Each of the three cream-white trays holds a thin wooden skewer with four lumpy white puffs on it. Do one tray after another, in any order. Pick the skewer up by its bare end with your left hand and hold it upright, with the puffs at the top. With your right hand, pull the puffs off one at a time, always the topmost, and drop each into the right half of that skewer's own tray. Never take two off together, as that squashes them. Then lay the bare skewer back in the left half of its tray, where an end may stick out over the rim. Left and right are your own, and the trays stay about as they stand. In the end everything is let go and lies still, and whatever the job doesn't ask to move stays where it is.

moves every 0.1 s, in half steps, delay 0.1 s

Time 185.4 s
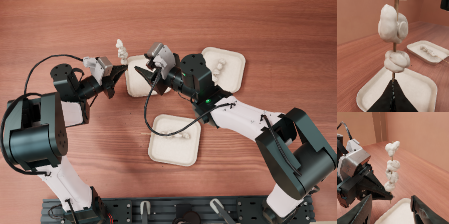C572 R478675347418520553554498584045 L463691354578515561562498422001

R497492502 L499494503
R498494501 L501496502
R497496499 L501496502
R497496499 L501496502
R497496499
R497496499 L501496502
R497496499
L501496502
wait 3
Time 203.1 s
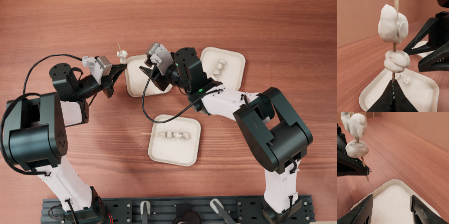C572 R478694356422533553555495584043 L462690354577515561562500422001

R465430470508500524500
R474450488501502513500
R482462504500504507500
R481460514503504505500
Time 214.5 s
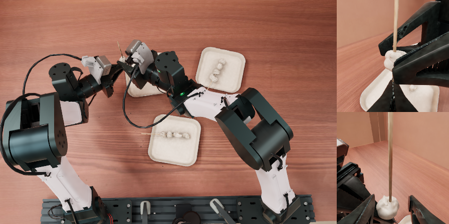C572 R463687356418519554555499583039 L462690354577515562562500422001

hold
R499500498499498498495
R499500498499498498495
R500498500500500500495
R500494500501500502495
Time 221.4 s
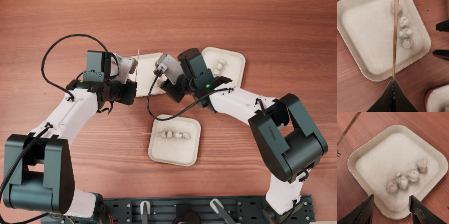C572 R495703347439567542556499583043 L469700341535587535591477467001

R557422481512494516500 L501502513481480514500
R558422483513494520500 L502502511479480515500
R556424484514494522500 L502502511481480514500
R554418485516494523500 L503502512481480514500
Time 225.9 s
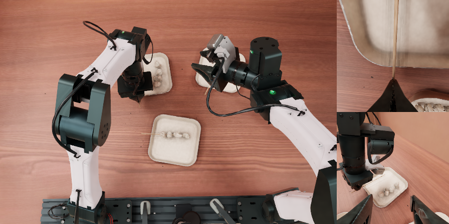C572 R516670346421535551554500584044 L471713337501597475599502513001

L500502504
L500502504500500500528
L500502504500500500527
L500502504500502500516
L500502504
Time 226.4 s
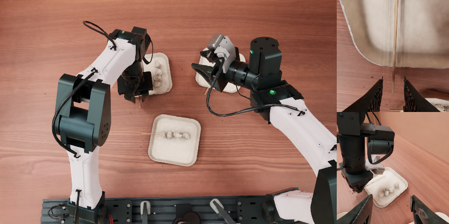C572 R516670346421535551554500584044 L471713337501597475599502513027

L500502504
L500502504
L500468512
L499432517
L501424513508518497500
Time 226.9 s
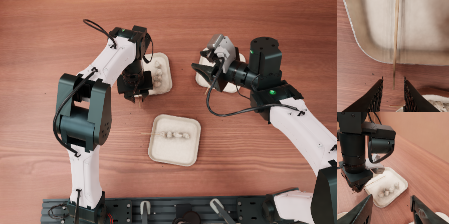C572 R516670346421535551554500584044 L471710337501596472599503513027

L503434505511534495500
L502448485510548494500
L507448484515556491500
L505454478515558491500
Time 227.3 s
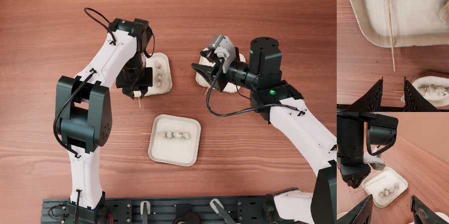C572 R516670346421535551554500584044 L472703336498596473600502499027

L503468467512560493500
L503480463509560492500
L503482463509560492500
L501482464511560491500
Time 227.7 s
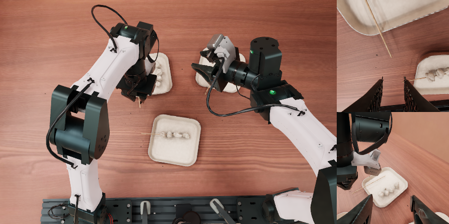C572 R516670346421535551554500584044 L474700331495597477596498472027

L502482466512560493500
L503482463512560493500
L503482463509560492500
L503484463509560492500
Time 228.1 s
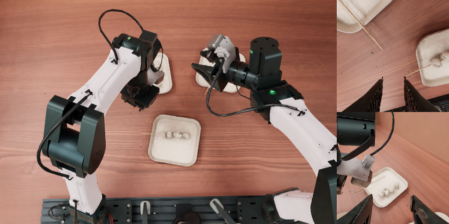C572 R516670346421535551554500584044 L476699326493598482584496446027

L502486466511560491500
L503486463509560492500
L503486463509560492500
L504490465509560492500
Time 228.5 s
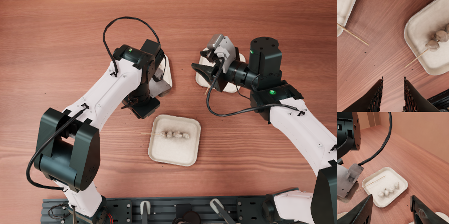C572 R516670346421535551554500584044 L478697320493599487565495424027

L502494466509560492500
L502498468509560492500
L501502471509560492500
L502508473509560492500
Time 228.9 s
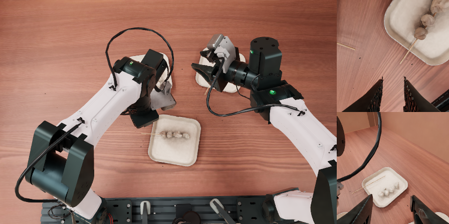C572 R516670346421535551554500584044 L480698314494600492542496409027

L500510474507560493500
L500512477507556493500
L500512481506550494500
L499510484506544494500
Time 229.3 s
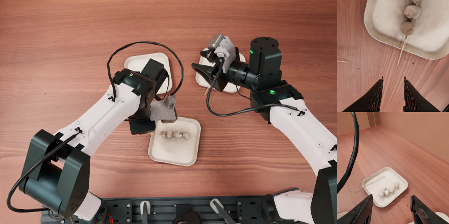C572 R516670346421535551554500584044 L481700311495600497516498401027

L499510487507538496500
L500510488507536496500
L500510488506534494500
L500506488504528495500
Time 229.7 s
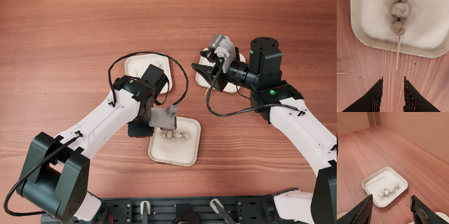C572 R516670346421535551554500584044 L481703309497600499498499400027

L498500489502518496500
L500496493502512496500
L500496493504508495500
L500496493504506495500
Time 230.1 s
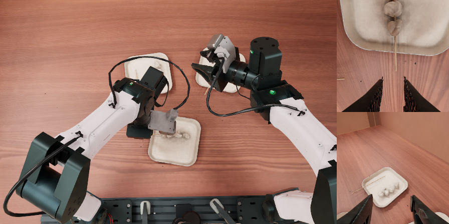C572 R516670346421535551554500584044 L481704308497600499490499400027

L500496493502504496500
L500494493
L501494494
L501494494502504496500
L501494494504504495500
L501494494504504495500
L501494494
L500494493
L500494493
L500494493
L500496493
L500496493
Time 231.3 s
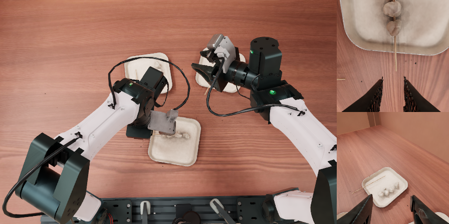C572 R516670346421535551554500584044 L481704308497600500489500401027

L501496494
L502498496
L502498496
L502498496
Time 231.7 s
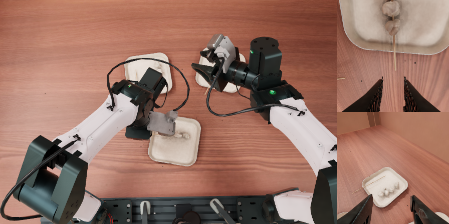C572 R516670346421535551554500584044 L481704308498600501489501401027

L502498496
L502498496
L502498496
L502500496
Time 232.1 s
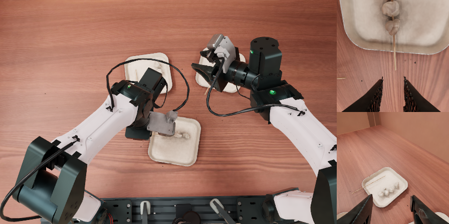C572 R516670346421535551554500584044 L481704308498600501488501401027

hold
L503518498499494498500
L503534498499488498500
L502542492497484499500
L500544488494484501500
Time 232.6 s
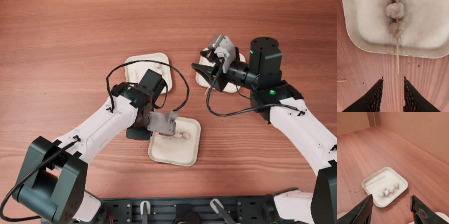C572 R516670346421535551554500584044 L481706309500600504490504401027

L500542488492486503500
L498538489494488501500
L498532489494490501500
L498530489494492501500
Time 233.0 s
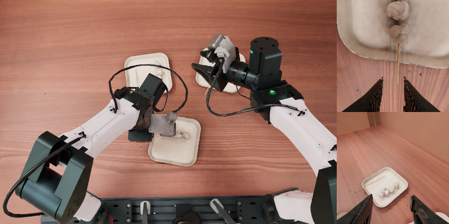C572 R516670346421535551554500584044 L481710309499600504495504400027

L499530491494494501500
L499530491494496501500
L499528491492496503500
L498524489492496503500
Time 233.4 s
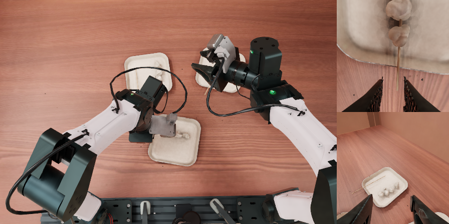C572 R516670346421535551554500584044 L481713309499600504496504400027

L499518491494496501500
L499514491496496500500
L499514491496496500500
L499512491494496501500
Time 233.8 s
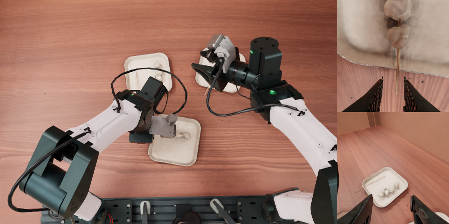C572 R516670346421535551554500584044 L481714308499600503496503400027

L500510493494496501500
L500510493496496500500
L501510494496496500500
L500510493496496500500
L500510493496496500500
L500510493494496501500
L500510493494496501500
L500510493496496500500
L501510494496496500500
L500510493496496500500
L500510493496496500500
L500510493494496501500
L500510493494496501500
L500510493496496500500
L501510494496496500500
L500510493494496501500
L500510493496496500500
L500510493496496500500
L500510493494496501500
L500510493494496501500
L499516491496496500500
L498520489496496500500
L497518488494496501500
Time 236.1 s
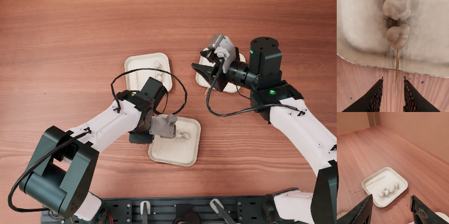C572 R516670346421535551554500584044 L481715308499600504496504400027

L498514489494496501500
L499512491494496501473
L499512491494496501473
L499512491494496501492
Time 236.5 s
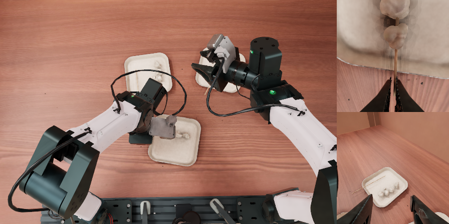C572 R516670346421535551554500584044 L481715308499600503496503400005

L499512491494496501500
L499512491494496501500
L500512493496496500500
L503488493501492486500
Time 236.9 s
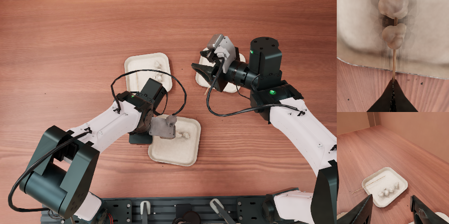C572 R516670346421535551554500584044 L481715308499600503496503400001

L503464493504488472500
L509448499510486459500
L515434517516484450500
L522440524517486447500
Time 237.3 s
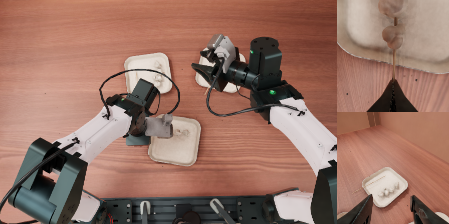C572 R516670346421535551554500584044 L480709308514599509504508400001

L524446523514488447500
L525448522511488446500
L527446521511488446500
L528444523513488445500
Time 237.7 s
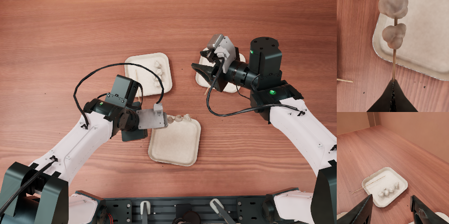C572 R516670346421535551554500584044 L482703312534592518514514402001

L527442521513488445500
L526442519512488443500
L526440519512488443500
L525440518509486443500
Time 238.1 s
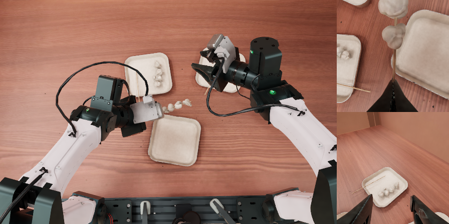C572 R516670346421535551554500584044 L484695318555578530525519405001

L524440516509486443500
L521440515508488444500
L519442512505488443500
R494488478502502503500 L516444511503488444500
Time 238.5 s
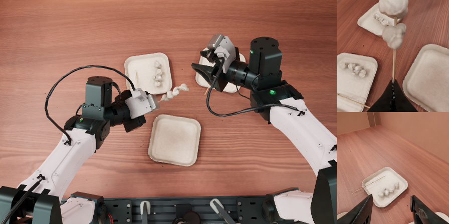C572 R516670346421535551554500584044 L486687323570556543538522410001

R486478455504500507500 L514448508501488445500
R483468438505502509500 L511454507500488443500
R474466431504502510500 L510462505497488445500
R474470431499502510500 L507480503488488446500
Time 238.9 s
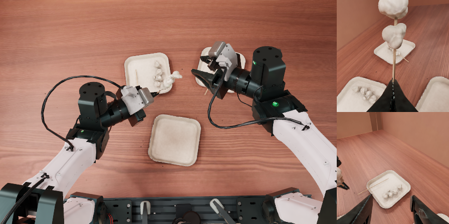C572 R515666338420531552554497584044 L488677326580527554549523416001

R476474435498504508500 L504486507486488447500
R478476438496504509500 L505488509486488447500
R479478440496506509500 L504492514485488448500
R487492461494506506500 L503504512480490463500
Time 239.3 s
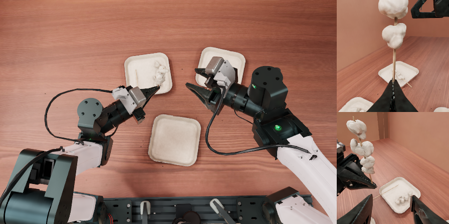C572 R511659327418524552552496585044 L489671327581499558558515420001

R488498472493506504500 L496512512477492479500
R486500478493506504500 L492504510485492488500
R482498478493506504500 L494498509494494494500
R483494484493506504500 L494500506495494496500
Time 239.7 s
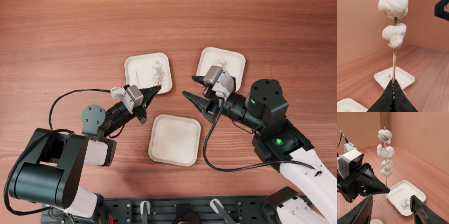C572 R509656321417521552553496585044 L489672328580495560560502420001

R481496493495506503500 L494500506496494498500
R478496499495504503500 L494500506
R479492504495504503500 L496500505
R479490508496504505500 L496498505
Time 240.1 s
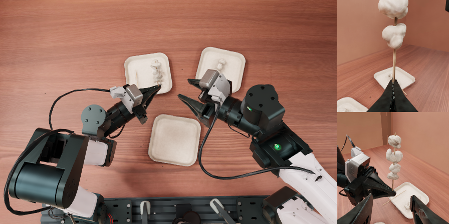C572 R507655319417520553553497585044 L489673329579495561561501421001

R479488511498504504500 L496500505
R478484514 L496498505
R476480515 L496498505
R474474516 L496498505
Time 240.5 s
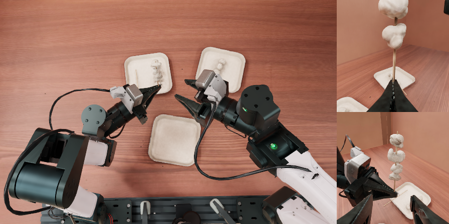C572 R505656319418521553554498584044 L489673329579495561561500421001

R480474513500502504500 L496498505
R484476512500502504500 L496498505
R487478510 L496498505
R486480508 L497498502
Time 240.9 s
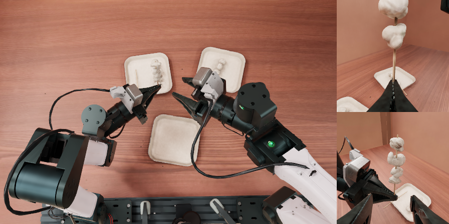C572 R504655320418521553554498584044 L489673329579495561561500421001

R488480507 L497498502
R488480507
R488480507
R488480507
R488480507
R488480507
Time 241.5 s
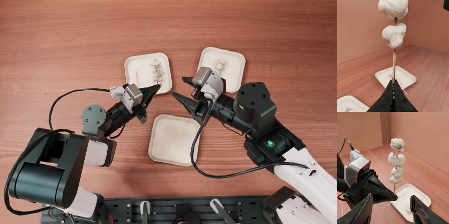C572 R503655320418520553554498584044 L488673329578496562562500422001

R490486506
R495492503
R497498502
hold
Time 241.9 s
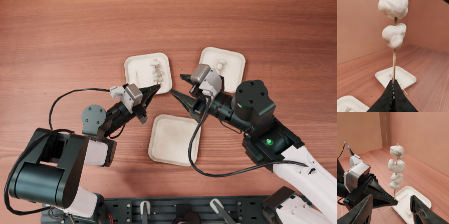C572 R502653321418519554554498584044 L488673329578496562562500422001

hold
hold
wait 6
R485488514
R469478526
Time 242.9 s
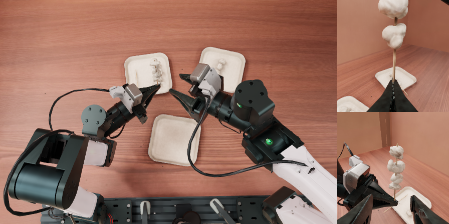C572 R501652322418519554554498584044 L488673329578495562562500422001

R458472535
R459474537
R463478535497502499495
R465482531497502499495
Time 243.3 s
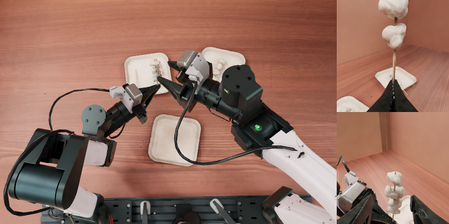C572 R494647327417518553554498584043 L488673329578495562562500422001

R471490525
R475496520
R487504513496502498495
R494508506496502498495
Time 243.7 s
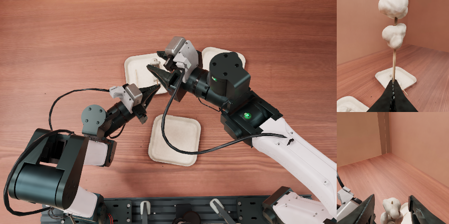C572 R489644332417517554554498584038 L488673329578495562562500422001

R499508503498502497495
R500508500499500498495
R500508500499500498495
R500508500499500498495
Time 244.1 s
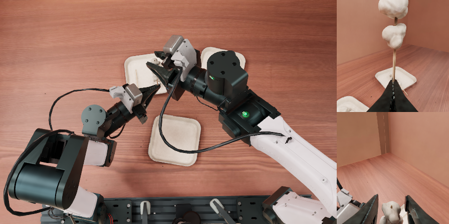C572 R489644332418518554555498584031 L488673329578495562562500422001

R500508500499500498495
R500508500499500498495
R500508500499500498495
R500508500499500498495
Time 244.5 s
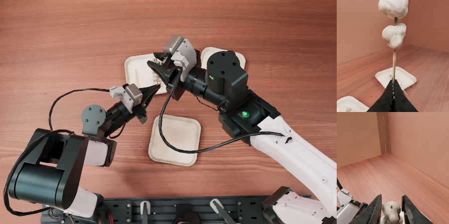C572 R489644332418518554555498584024 L488673329578495562562500422001

R500508500499500498495
R503508501499500498495
R503506501499500498495
R503506501499500498495
